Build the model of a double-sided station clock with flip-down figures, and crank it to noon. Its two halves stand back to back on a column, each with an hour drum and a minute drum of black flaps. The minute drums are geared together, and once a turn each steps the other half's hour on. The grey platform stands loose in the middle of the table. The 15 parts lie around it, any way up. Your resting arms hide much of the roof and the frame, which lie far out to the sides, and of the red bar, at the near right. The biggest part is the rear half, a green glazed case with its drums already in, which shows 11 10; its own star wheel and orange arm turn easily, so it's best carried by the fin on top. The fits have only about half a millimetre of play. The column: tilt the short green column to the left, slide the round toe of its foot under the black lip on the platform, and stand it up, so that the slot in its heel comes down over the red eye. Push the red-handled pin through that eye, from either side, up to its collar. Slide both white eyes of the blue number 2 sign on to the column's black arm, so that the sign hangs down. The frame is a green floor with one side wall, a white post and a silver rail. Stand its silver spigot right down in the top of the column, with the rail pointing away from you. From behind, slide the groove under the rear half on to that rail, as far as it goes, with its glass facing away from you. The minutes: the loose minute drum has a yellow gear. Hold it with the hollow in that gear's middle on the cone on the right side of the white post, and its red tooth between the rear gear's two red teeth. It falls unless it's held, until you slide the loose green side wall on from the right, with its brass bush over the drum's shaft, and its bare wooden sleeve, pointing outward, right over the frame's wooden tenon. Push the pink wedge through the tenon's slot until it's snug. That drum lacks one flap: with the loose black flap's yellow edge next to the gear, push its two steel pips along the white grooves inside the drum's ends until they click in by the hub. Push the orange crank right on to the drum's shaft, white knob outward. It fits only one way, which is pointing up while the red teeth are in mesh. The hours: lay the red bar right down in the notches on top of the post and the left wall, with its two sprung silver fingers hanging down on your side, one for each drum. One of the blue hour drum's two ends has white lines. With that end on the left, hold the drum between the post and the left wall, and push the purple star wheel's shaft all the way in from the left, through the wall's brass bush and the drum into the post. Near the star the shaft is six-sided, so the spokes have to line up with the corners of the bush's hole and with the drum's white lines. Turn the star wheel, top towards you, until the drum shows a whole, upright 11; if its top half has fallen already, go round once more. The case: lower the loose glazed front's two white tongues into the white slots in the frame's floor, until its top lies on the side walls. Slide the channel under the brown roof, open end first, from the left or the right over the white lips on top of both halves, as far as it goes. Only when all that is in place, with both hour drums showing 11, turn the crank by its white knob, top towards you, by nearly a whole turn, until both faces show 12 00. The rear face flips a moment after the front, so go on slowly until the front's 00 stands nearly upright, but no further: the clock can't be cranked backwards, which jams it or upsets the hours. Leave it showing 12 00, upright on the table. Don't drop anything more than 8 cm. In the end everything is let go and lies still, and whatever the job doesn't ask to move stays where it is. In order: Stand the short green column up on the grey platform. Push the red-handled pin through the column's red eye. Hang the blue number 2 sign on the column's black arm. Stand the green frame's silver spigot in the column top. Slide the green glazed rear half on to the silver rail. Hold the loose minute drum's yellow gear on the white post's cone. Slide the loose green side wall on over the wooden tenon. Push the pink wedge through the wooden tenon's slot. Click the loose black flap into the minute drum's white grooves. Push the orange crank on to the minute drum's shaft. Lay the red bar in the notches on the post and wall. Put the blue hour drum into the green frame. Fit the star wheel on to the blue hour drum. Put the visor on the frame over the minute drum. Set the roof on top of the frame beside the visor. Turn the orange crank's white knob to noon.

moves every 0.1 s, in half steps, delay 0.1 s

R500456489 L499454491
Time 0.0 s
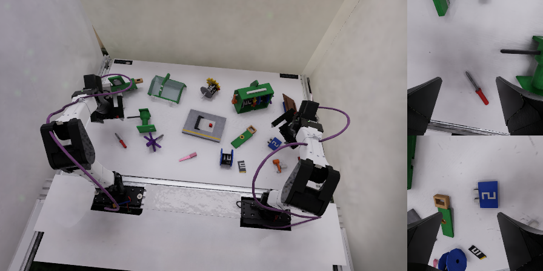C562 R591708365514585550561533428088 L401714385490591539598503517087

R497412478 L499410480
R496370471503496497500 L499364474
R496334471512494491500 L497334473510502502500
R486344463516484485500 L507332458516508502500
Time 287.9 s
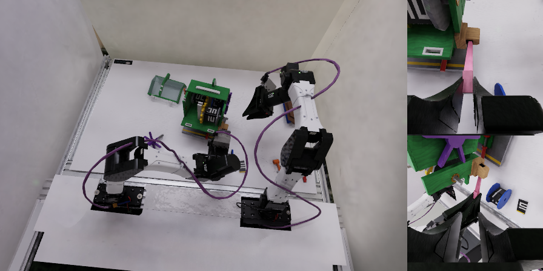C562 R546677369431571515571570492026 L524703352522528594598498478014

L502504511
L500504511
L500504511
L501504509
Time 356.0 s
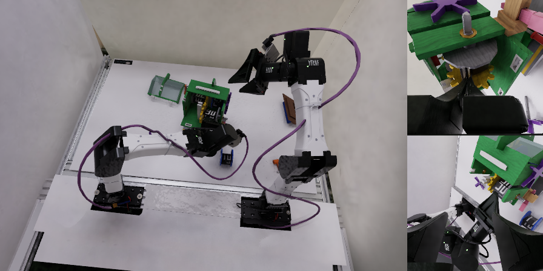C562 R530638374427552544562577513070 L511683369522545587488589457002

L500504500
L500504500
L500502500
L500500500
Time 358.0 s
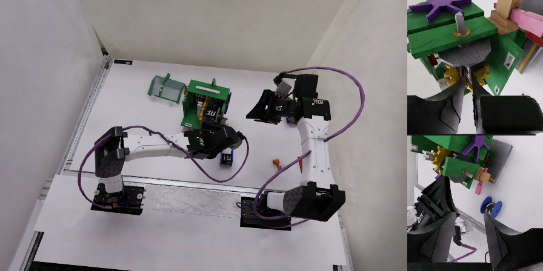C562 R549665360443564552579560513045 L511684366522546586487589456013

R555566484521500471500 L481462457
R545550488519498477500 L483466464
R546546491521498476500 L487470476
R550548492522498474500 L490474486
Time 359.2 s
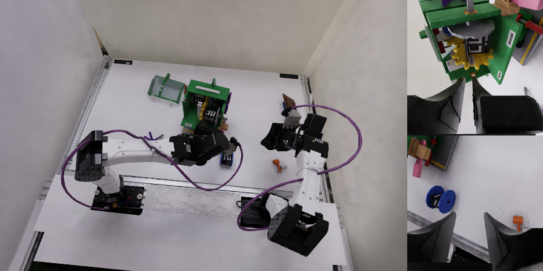C562 R568692347463568564592535516045 L507677360530543585487590459013

R557564482519498471500 L531508486501542492500
R545548487515496476500 L531498490502536490500
R544546490518494474500 L533492491503536486540
R546548491518492474500 L532494493503538486540
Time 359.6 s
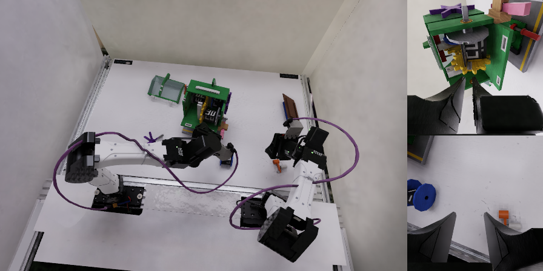C562 R575701343472568568596525515045 L508678358542542581484591462019

R551562482518494473500 L531500492502540488540
R538546488516492478500 L528496493502534490532
R535542491519490477500 L532490493503536486527
R539542493520488475500 L531492490503538486514
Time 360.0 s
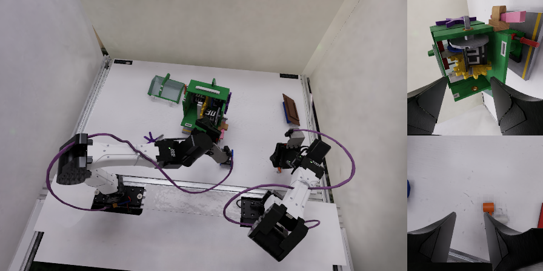C562 R583710339480568571598515513045 L509678357554539575482592464076

R547556483520492475500 L530498487505542487500
R536542489516490478500 L527494489504536489500
R518518502516488485500 L533490484505544485500
R505498515514484490500 L536488483506552483500
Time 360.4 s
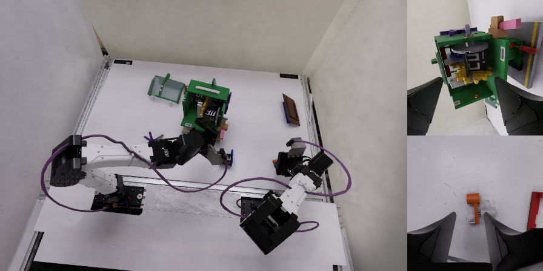C562 R589719334488566574599505511045 L510679356564537567481593467083

R499496515511486493500 L533490480507560481500
R494498511507490498500 L537484475509566480500
R495498509507492498500 L541480468511570476500
R493500508506492502500 L545478463511572476500
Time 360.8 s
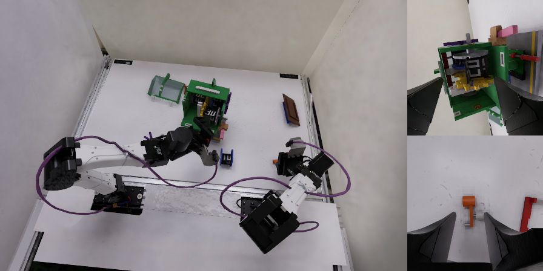C562 R590718335488564576599500515045 L511679356578532554480594472083

R492502505504494501500 L542478460511574474500
R492502504 L542474455511574474500
R496502501 L538474452513574475500
L537474450513576475500
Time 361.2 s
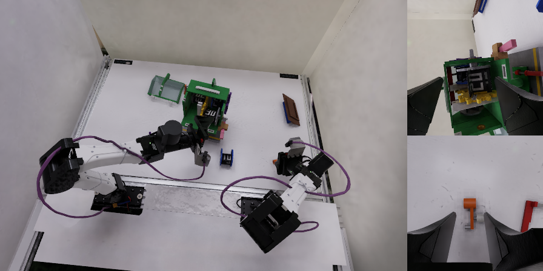C562 R590718336486563577598500517045 L514679355591525532482596478083

L538484448513576475500
L538500448513576477500
L540516448511566483500
L537518452510556484500
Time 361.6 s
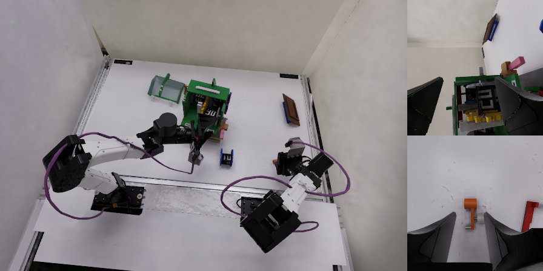C562 R589718336486562577598501518045 L518677353599514507487598485083

L531512456509546486500
L526506465509536486500
L520504473510530489500
L519504477510526489500
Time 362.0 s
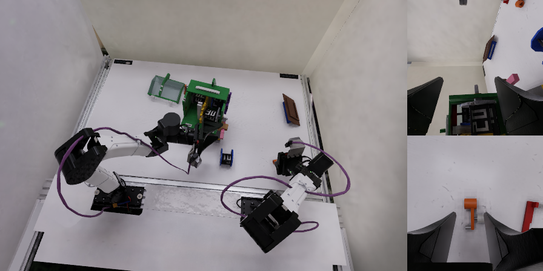C562 R589718336486562577598501518045 L522680348599511491488598487083

L519504481510526491500
L519504483508524490500
L516498486508520490500
L510494489508516490500
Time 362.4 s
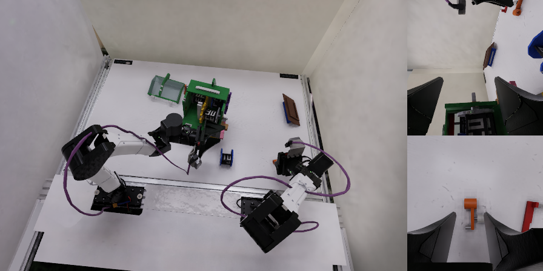C562 R589718336486562577598501518045 L525682347598509484489599489083

L506490489507514492500
L506492489506514494500
L505496491506512496500
L505496493506512496500
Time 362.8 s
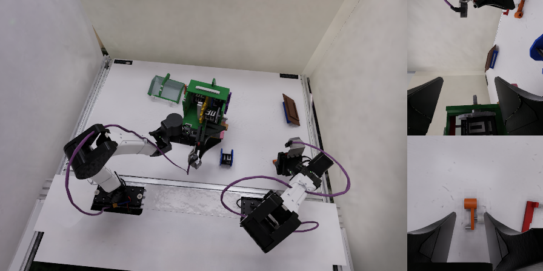C562 R589718336486562577598501518045 L525681346598507482491599490083

L505498493506510496500
L502500494503508497500
L502500494
hold
